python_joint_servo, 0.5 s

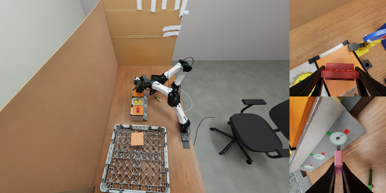R joints 14 77 38 -17 -8 60, 312 -153 91, 51 26 -82, -55 -64 -54, 11. L joints -44 132 123 -42 -8 -10, 452 -146 184, 56 -33 -76, -50 -86 1, 54. Camera 379 622 1060, 0 -61 -79, -100 0 0
right.servo_j([0.239, 1.351, 0.669, -0.293, -0.137, 1.039])
right.gripper.move(0.011)
left.servo_j([-0.764, 2.296, 2.144, -0.734, -0.147, -0.175])
left.gripper.move(0.054)

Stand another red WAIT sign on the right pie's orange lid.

right.gripper.move(0.000)
left.servo_j([-0.775, 2.293, 2.073, -0.669, -0.160, -0.190])
left.gripper.move(0.013)
